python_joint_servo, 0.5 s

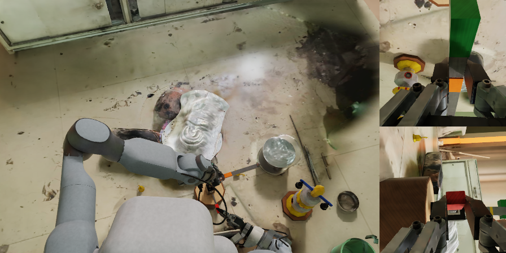R joints -70 56 -9 47 -96 24 75, 278 -165 123, 52 85 0, 0 0 100, 20. L joints -17 -78 90 -95 86 -26 21, 392 -173 229, 19 -47 -86, 94 34 2, 16. Camera -7 -37 1476, 45 1 -89, 5 -100 2
right.servo_j([-1.215, 0.969, -0.150, 0.828, -1.673, 0.412, 1.311])
right.gripper.move(0.020)
left.servo_j([-0.304, -1.367, 1.573, -1.652, 1.506, -0.455, 0.363])
left.gripper.move(0.016)

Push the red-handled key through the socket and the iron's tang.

right.servo_j([-1.222, 0.966, -0.145, 0.849, -1.666, 0.413, 1.295])
right.gripper.move(0.000)
left.servo_j([-0.263, -1.318, 1.553, -1.686, 1.575, -0.423, 0.365])
left.gripper.move(0.000)
